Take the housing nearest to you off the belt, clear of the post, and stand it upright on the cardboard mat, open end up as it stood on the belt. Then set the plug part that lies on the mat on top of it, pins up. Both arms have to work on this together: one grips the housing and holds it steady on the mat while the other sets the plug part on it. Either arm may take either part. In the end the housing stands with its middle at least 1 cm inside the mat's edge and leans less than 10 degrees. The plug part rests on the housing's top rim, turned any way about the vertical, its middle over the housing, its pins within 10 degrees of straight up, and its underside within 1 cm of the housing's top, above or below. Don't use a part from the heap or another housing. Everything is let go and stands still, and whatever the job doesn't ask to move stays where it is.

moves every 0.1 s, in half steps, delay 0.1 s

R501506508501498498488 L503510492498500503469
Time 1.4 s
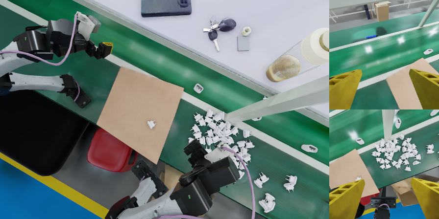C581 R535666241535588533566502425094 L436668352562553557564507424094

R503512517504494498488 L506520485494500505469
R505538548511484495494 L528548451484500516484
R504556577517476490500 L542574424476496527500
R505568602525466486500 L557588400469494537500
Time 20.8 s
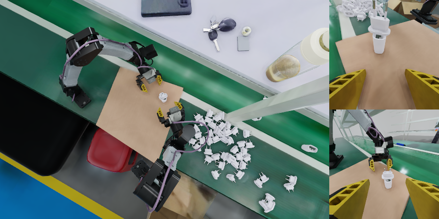C581 R497710289464517592593503536073 L484740317541546421413493451077

L529440511506502475500
L529440511506502475500
L527446510505502476500
L520460507503502482500
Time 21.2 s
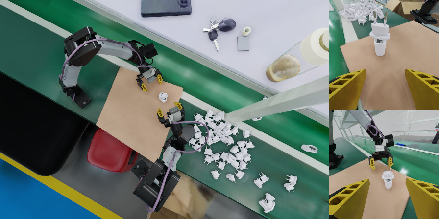C581 R497710289464517592593502536073 L484738318542546422412497452077

L510480503499500492500
L503496500
hold
hold
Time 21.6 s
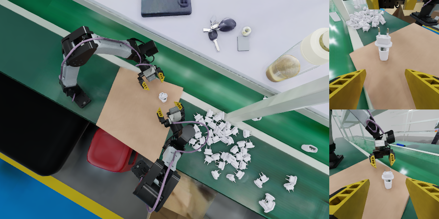C581 R497710289464516592593502536073 L487732318544544422412504453077

hold
L497504500
L497504500
L497506500
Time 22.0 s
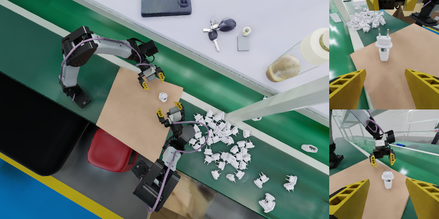C581 R497710289464516592593502536073 L488732318545543422412505453077

L497504500
L497504500
L497504500
L497504500
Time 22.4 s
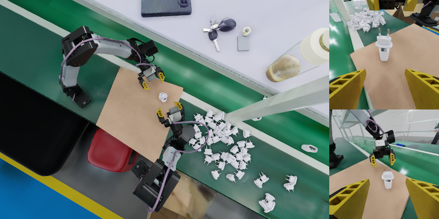C581 R497710289464516592593502536073 L487732318545543422412504452077

L498504499
L498504499
L498504499
L498504499
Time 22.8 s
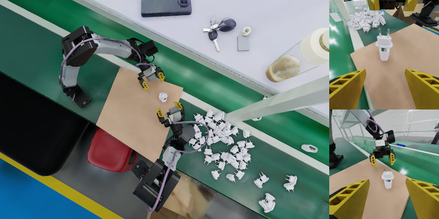C581 R497710289464516592593502536073 L487732319545543422412504452077

L498504499
L498504499
L498504499
L498504499
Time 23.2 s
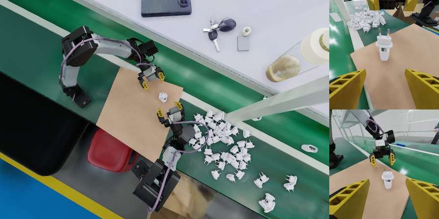C581 R497710289464516592593502536074 L487732319545543422412504452077

L498504499
L498504499
L498504499
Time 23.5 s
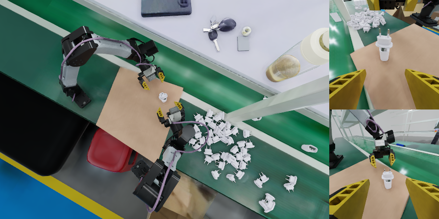C581 R497710289464516592593502536074 L487732319545543422412504452077

L498504499
done
